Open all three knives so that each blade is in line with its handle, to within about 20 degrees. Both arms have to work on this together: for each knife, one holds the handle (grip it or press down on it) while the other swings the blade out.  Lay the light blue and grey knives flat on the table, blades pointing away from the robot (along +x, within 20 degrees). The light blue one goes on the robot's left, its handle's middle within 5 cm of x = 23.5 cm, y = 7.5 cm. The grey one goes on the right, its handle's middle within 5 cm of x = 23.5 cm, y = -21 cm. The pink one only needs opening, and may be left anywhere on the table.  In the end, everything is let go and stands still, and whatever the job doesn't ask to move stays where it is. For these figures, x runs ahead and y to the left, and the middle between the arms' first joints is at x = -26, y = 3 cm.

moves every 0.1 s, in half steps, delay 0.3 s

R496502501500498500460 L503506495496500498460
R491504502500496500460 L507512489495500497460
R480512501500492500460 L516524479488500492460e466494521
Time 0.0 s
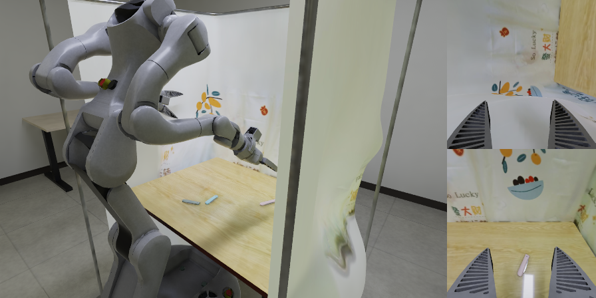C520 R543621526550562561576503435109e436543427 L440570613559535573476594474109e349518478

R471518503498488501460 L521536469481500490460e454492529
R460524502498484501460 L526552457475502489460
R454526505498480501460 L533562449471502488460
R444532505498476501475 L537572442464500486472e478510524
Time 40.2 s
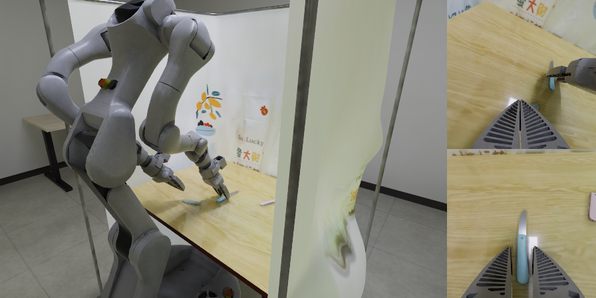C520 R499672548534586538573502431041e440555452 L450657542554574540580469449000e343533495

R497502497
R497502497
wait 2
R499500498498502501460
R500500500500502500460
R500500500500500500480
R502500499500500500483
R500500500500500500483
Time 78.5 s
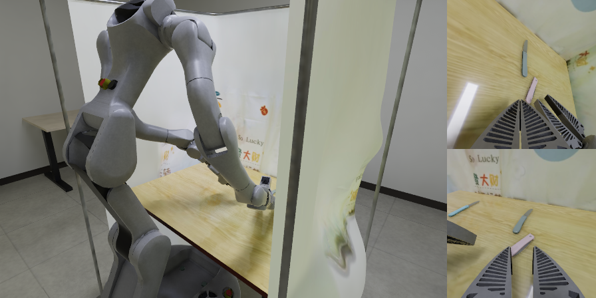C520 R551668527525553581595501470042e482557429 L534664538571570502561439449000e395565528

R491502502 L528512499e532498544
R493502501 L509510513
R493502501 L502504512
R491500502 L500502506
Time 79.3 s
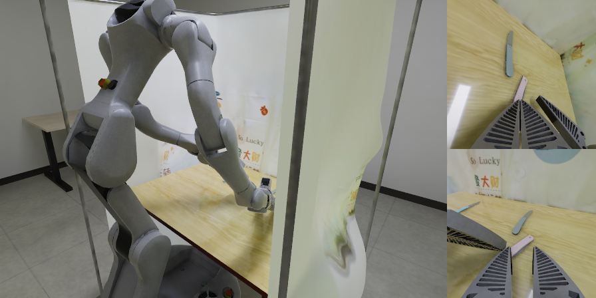C520 R551668528526552582595501470042e483559431 L544668535573568499557438446000e407565537

R492502499 L498500504
R492502499
R492502499
R492502499
R492504499
R493504498
R493504498
R493502501
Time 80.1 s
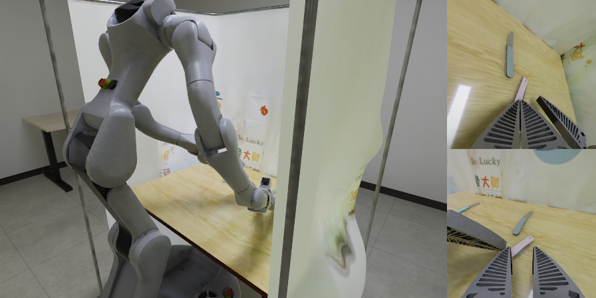C520 R551668528526552582595501470042e483559431 L544668535573568499557438445000e406565537

R493502501
R493500501
R493500501
R493502501
R493504498
R493504498
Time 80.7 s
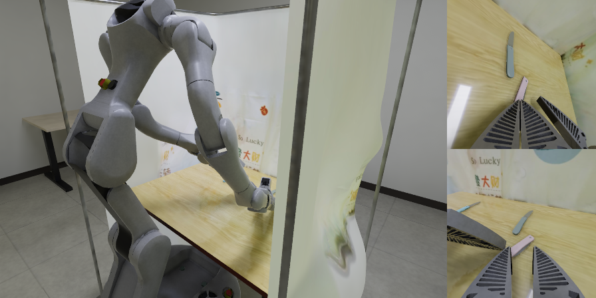C520 R551668528525552582595501470042e483559431 L544668535573568499557438445000e406565537

R493504498
R493504498
R493504498
R494502500
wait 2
R497500500500500500460 L503502500
R497500500500500500460 L503502500
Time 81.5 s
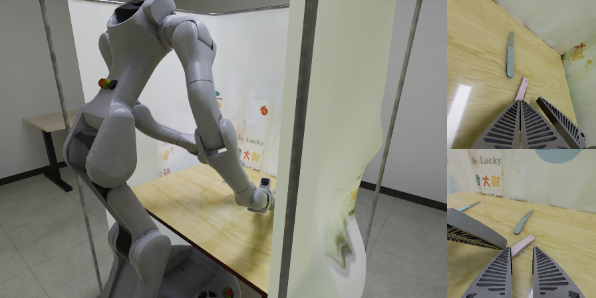C520 R550669528525552582596501470042e482559431 L544668535573568499557438445000e406565537

R500500500500500500480 L508500501
L513498502
L513500502e514498522
L514500501e515496527
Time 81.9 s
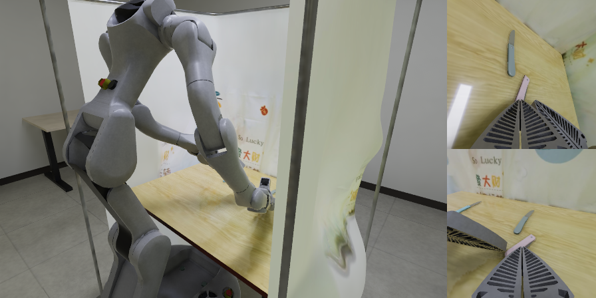C520 R550669528525552582596501470000e482558431 L543669535573569499557439445000e407565538

L506510516
L505508512
L505506506
L507504502
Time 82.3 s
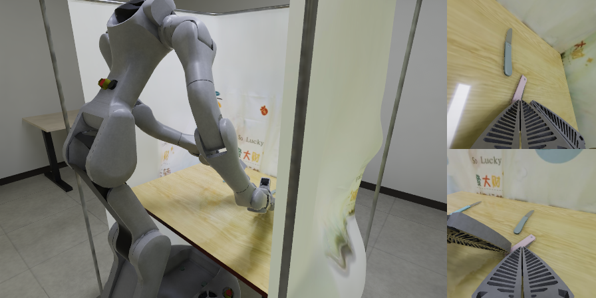C520 R550669528525552582596501470000e482558431 L545670535573569499557439445000e410564541

L504504502
L500504503
L497506503e501498517
L494508502e503498519
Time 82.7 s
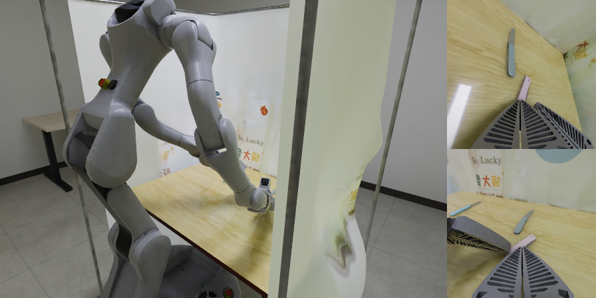C520 R550669528525552582596501470000e482558431 L546671535573568499557438446000e411564542

L492510515
L492510512
L491510508
L492510506
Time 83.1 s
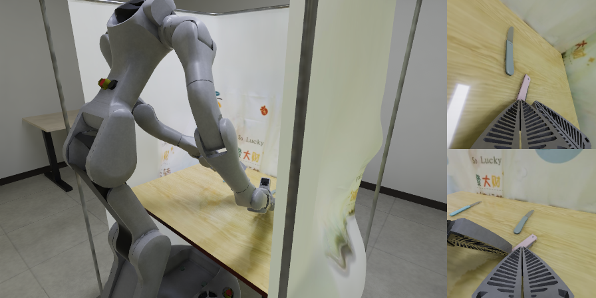C520 R550669528525552582596501470000e482558431 L546671534574568498556437446000e411564544

L492510506
L492510506
L491510505
L491508505
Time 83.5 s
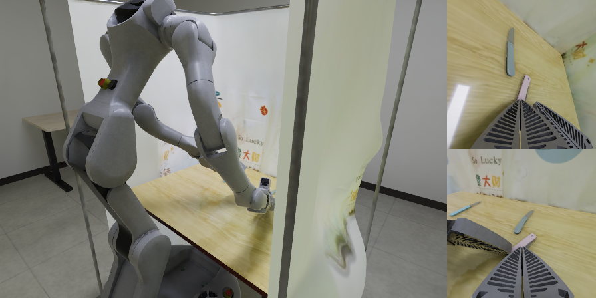C520 R550669528525552582596501470000e483559431 L546671535574567498556437446000e411564544

L492508506
L492510506
L491510505
R501500502 L491510505
R503500503 L491508505
R505500509 L491508505
R506502513 L493510504
R507504515 L493510504
R509504516 L493510504
R506506516 L491510502
R504508515 L491510502
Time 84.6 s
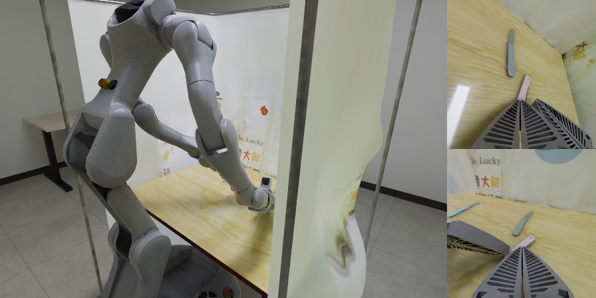C520 R552669530525552582595500470000e483559433 L546671535574567499556438446000e411564544

R503510513 L493508504
R502510512 L493508504
R501506510 L491508502
R502504509 L491510502
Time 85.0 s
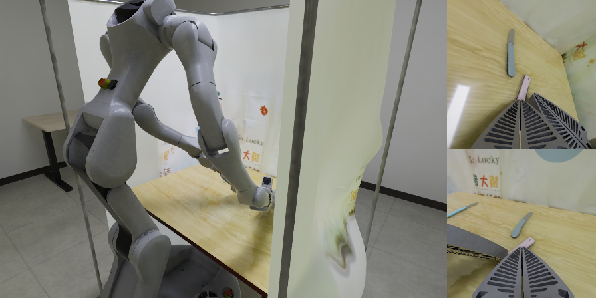C520 R553670532525552582595500470000e484560436 L546671535574567499556437446000e411564544

R501504507 L493510504
R500504506 L493510504
R497506503 L493508501
R497506503 L493508501
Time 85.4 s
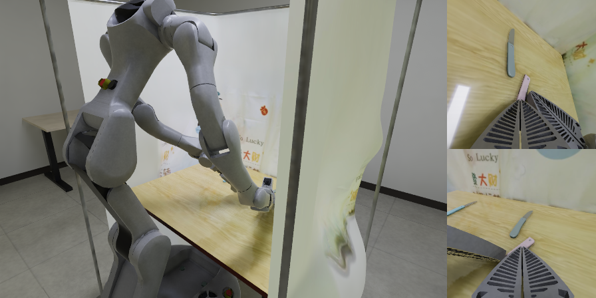C520 R554671534525552582595501470000e485561438 L546671535574567499556438446000e411564544

R496506501 L491510502
R497506500 L491510502
R496506498 L493510501
R496506498 L493510501
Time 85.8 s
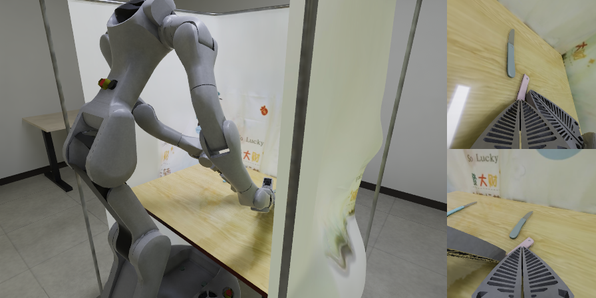C520 R554671534525551582595500470000e485562439 L546671535574567499556438446000e411564544

R496506498 L490510501
R496506498 L490510501
R496504498 L491510502
R496504498 L490510501
R497506497 L490510501
R498508494 L490510501
R499510493 L492510499
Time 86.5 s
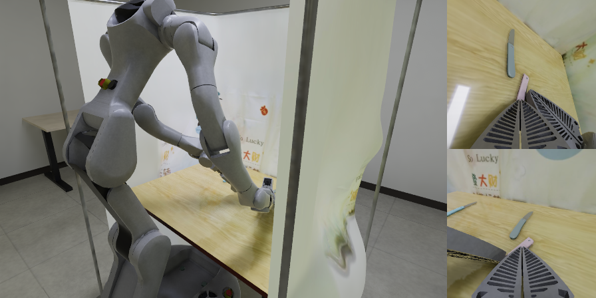C520 R554671534525551582596501470000e485562440 L546671535574567499556438446000e411564544

R499510493 L493510501
R501508492 L491510502
R504508489 L490510501
R507508486 L490510501
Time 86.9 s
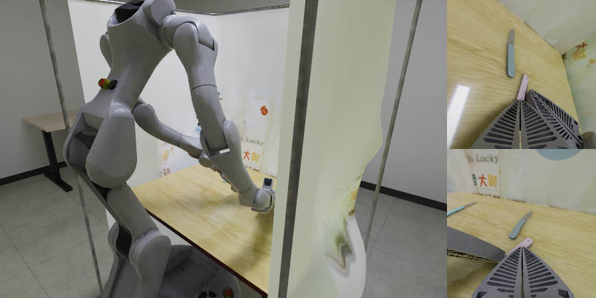C520 R555672534525551582596500471000e486562440 L546671535574567499556438446000e411564544

R511508485 L490508501
R513508484 L490510501
R515508484 L491510502
R517506486 L491510502
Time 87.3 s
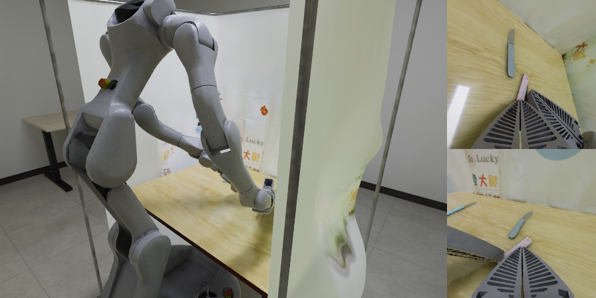C520 R555672533525551582596500471000e486562441 L546671535574567499556437446000e411564544

R520506486 L491510502
R525506486 L491510502
R530506485 L491510502
R524506488 L491510502
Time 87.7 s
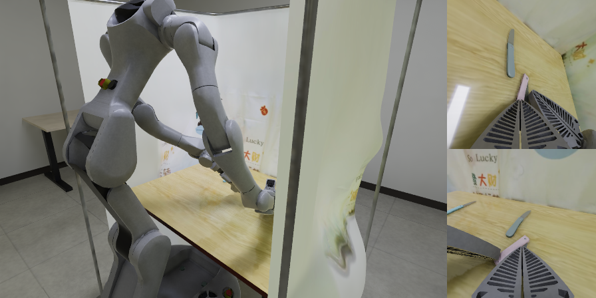C520 R557672532523551583596501472000e488562443 L546671535574567499556437446000e411564544

R515506490 L491510502
R509506489 L491510502
R509506489 L491510502
R509506489 L491510502
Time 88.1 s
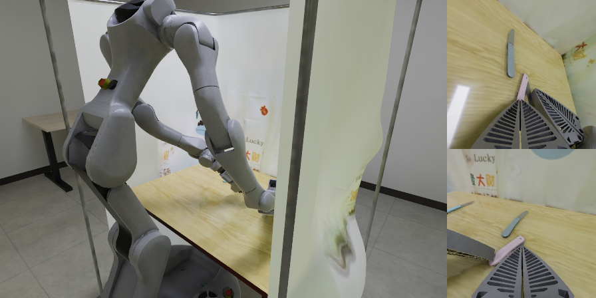C520 R559672532524551583596501472000e489563443 L546671535574567499556437446000e411564544

R509506489 L491510502
R509506489 L491510502
R509506489 L491510502
R505496496 L491510502
R500488500 L491510502
R483488496 L491510502
R473494486 L493510501
R469502492 L493510501
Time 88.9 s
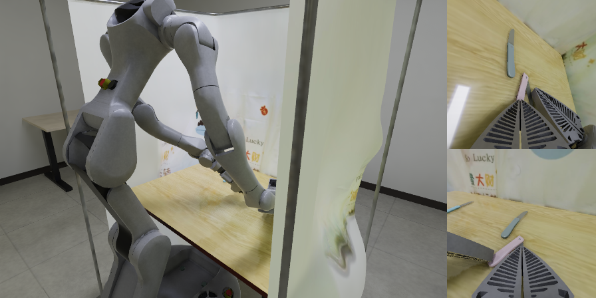C520 R559671533524551582596501472000e488562441 L546671535574567499556438446000e411564544

R470508502 L493510501
R480510504 L491510502
R487514500 L491510502
R497510497 L491508502
